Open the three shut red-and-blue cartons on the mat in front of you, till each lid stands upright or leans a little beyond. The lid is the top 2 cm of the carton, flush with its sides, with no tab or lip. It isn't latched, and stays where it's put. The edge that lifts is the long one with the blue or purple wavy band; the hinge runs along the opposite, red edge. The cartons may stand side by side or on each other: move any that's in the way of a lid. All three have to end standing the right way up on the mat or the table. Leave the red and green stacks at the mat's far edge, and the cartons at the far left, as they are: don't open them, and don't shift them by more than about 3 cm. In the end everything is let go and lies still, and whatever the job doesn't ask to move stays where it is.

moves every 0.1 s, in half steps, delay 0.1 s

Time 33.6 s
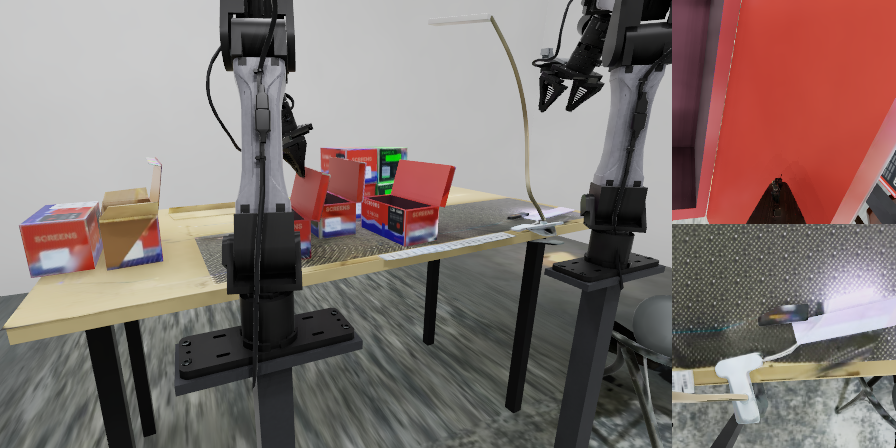C515 R638492488483590540592500538094 L482526449532594512577467554000

L498506498
L498506498
L498504498
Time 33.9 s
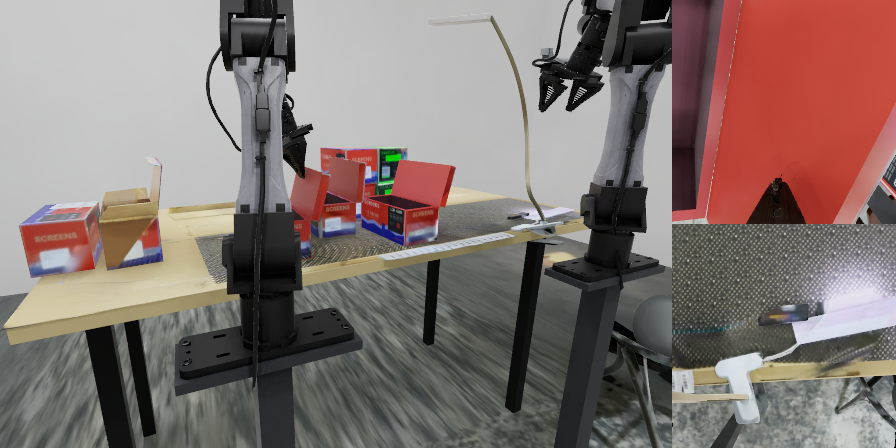C515 R638492488483590540592500538094 L482526449532594512577467554000

L498504498
L484488488
L472472479
L475450447506500499500
L485428413510502500500
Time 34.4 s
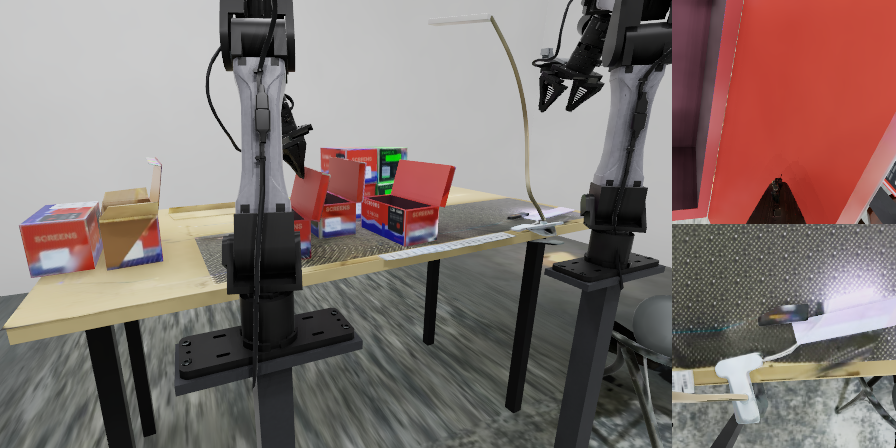C515 R638492488483590540592500538094 L481525448532594512577467555000

L497412387516502500500
L507412381516504500500
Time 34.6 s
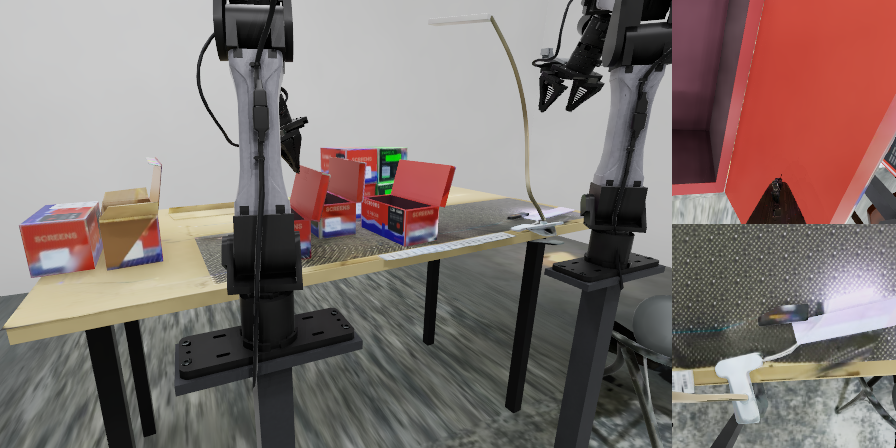C515 R638492488483590540592500538094 L480518439530594517577465553000

L510426383513504497540
L508440385509504496540
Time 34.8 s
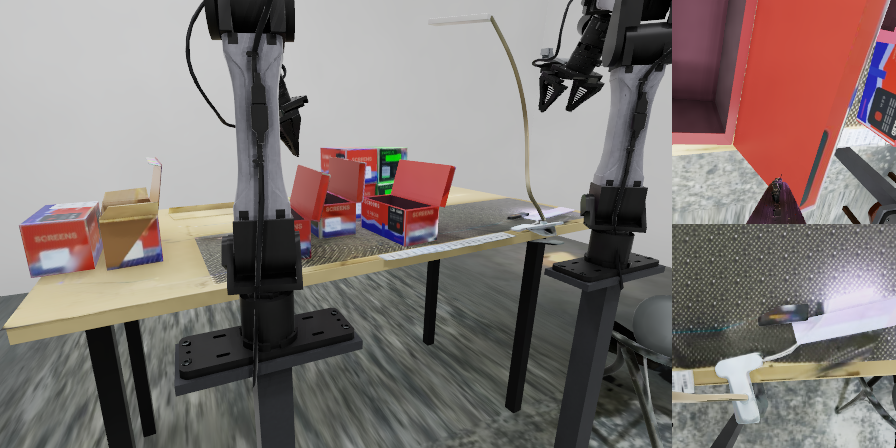C515 R638492488483590540592500538094 L481509430530592524578462550014

L507458407505502497540
L506470428501504496540
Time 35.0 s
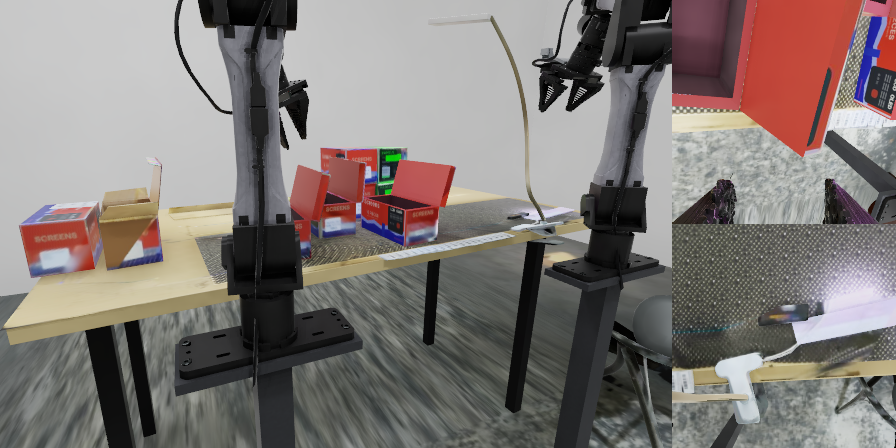C515 R638492488483590540592500538094 L482505422530591528577460549047

L503488458497504495540
L501504478493504496529
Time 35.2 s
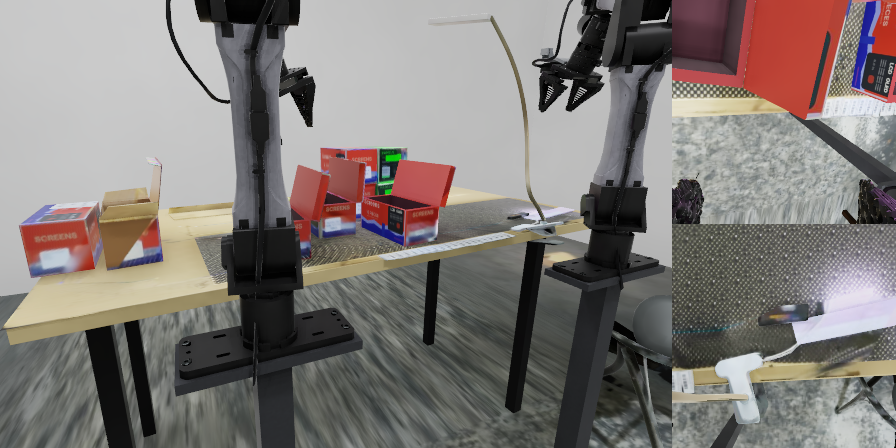C515 R638492488483590540592500538094 L482502419530591530578459548082

L499510487493502496512
L500506492495502497505
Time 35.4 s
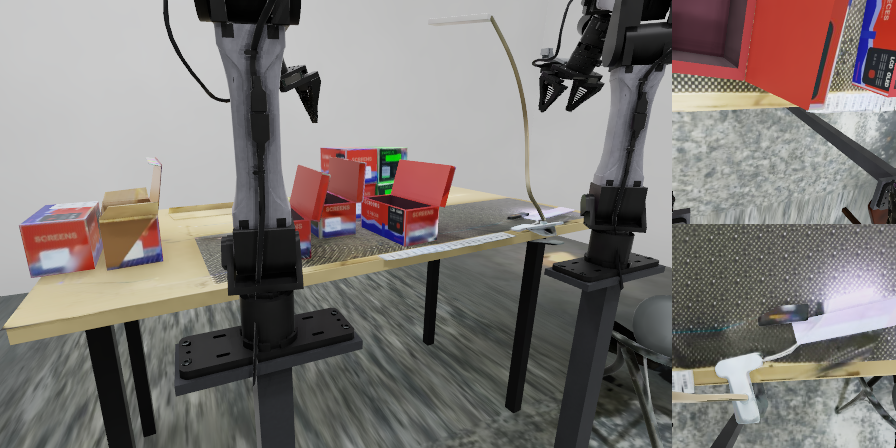C515 R638492488483590540592500538094 L482502418530591529578459548093

L500506492495502497500
L499504494495502497500
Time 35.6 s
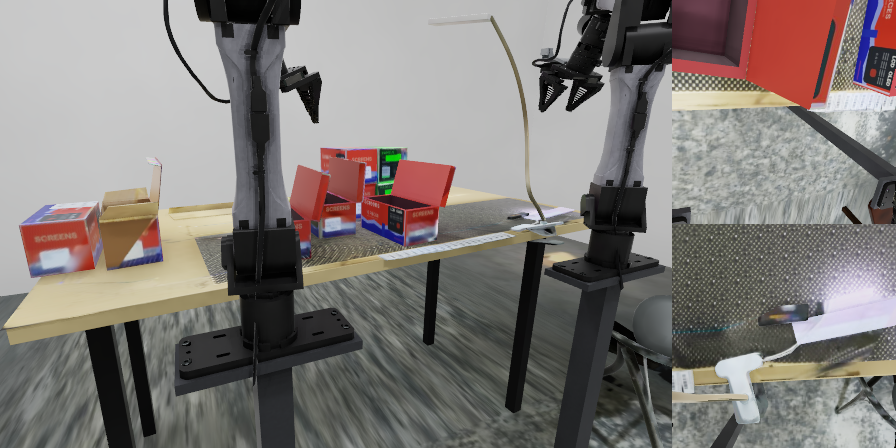C515 R638492488483590540592500538094 L483502418531591528578459548093

L497504493
L499504496
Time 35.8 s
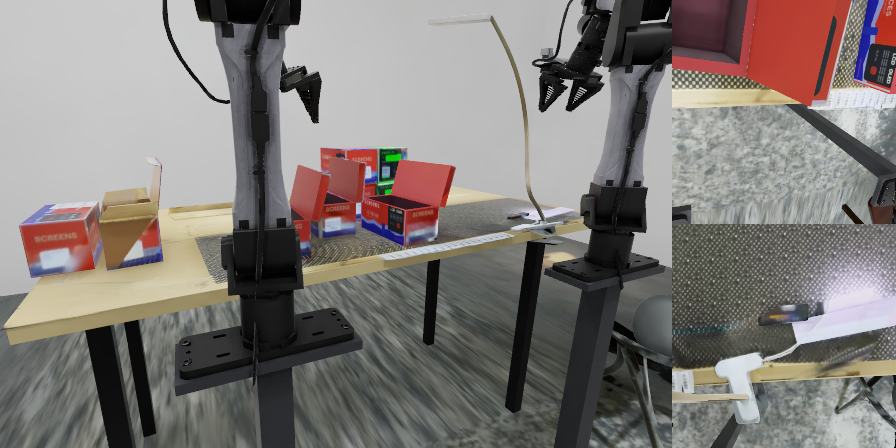C515 R638492488483590540592500538094 L482503417531591527577459548093

hold
hold
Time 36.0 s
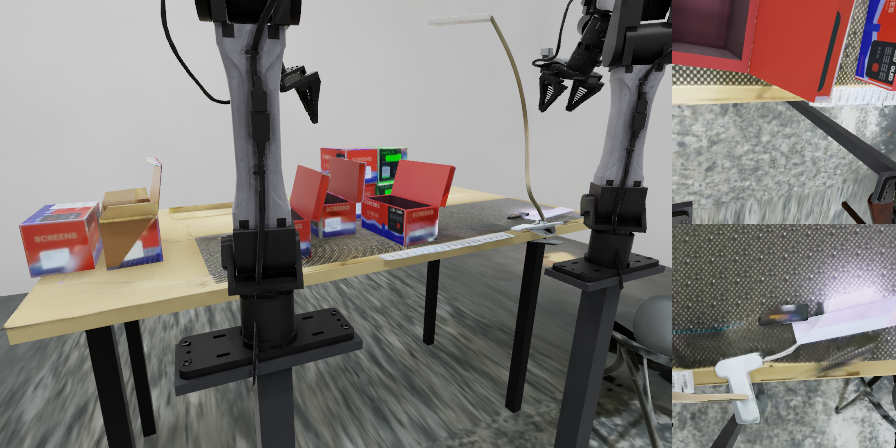C515 R638492488483590540592500538094 L482503417532591527577459548093

L499502504
L499502504
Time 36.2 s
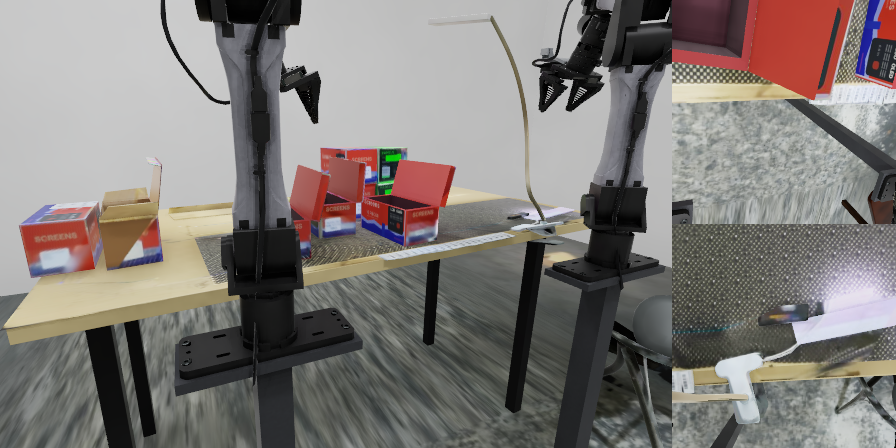C515 R638492488483590540592500538094 L482503417532591526577459548093

L499500504
hold
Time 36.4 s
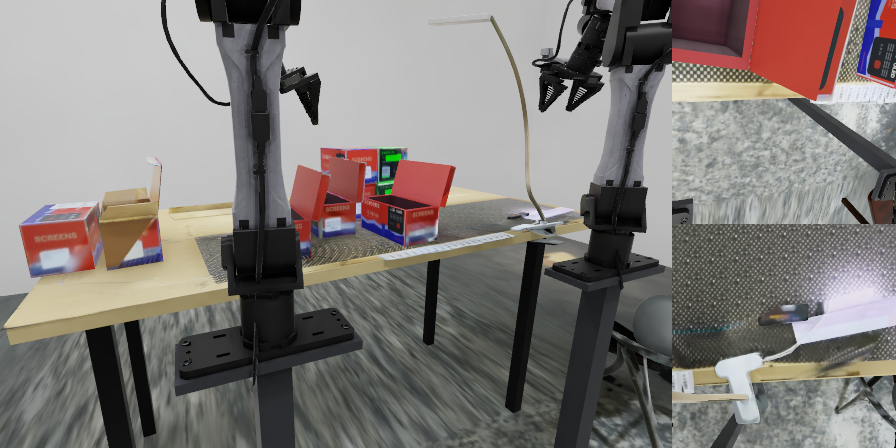C515 R638492488483590540592500538094 L482503417532591525577459548093

hold
hold
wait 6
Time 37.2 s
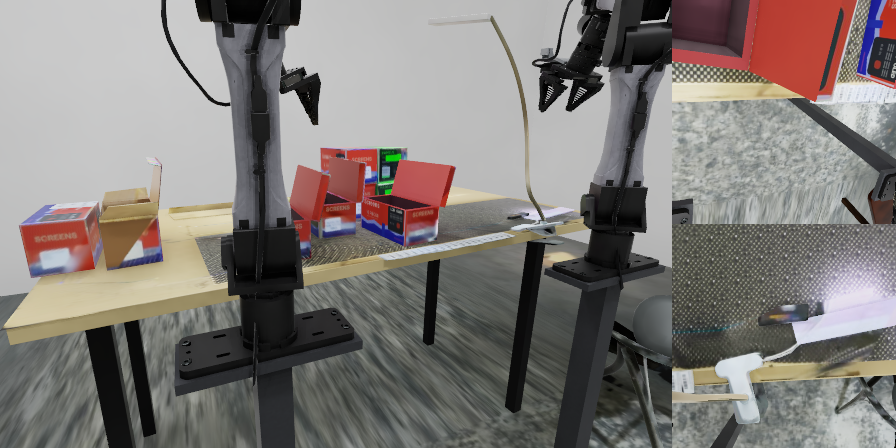C515 R638492488483590540592500538094 L482503417532591526577459548093

hold
hold
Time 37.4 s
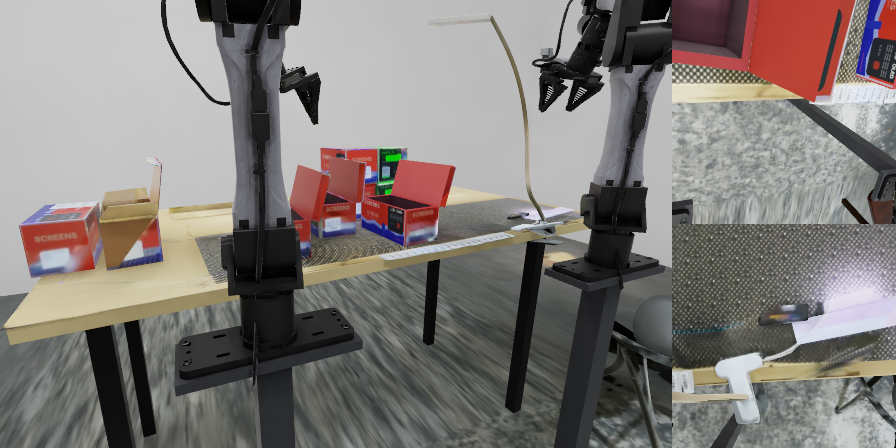C515 R638492488483590540592500538094 L482503417532591526577459548093

hold
hold
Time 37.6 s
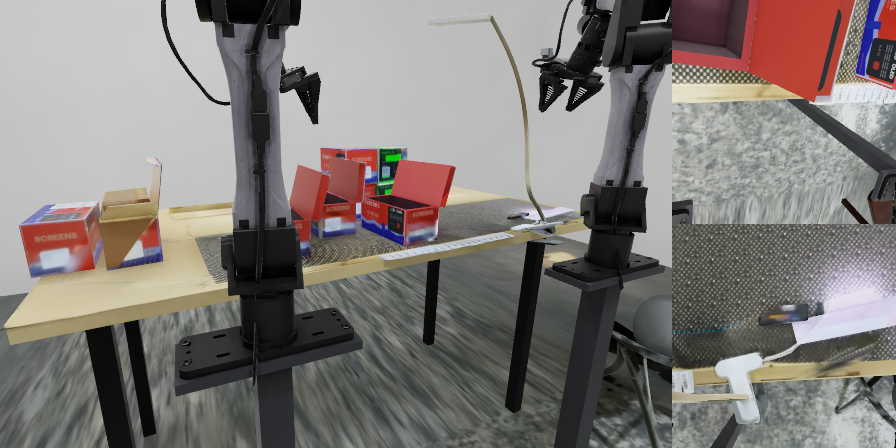C515 R638492488483590540592500538094 L482503417532591526577459548093

hold
hold
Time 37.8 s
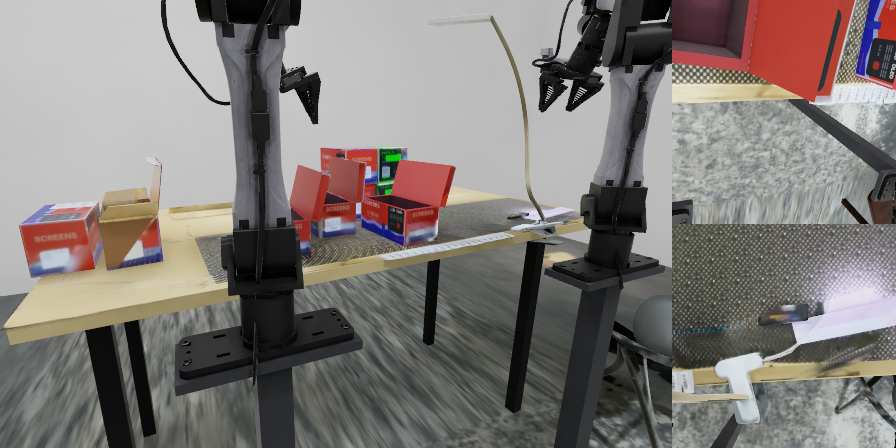C515 R638492488483590540592500538094 L482503417532591526577459548093

done
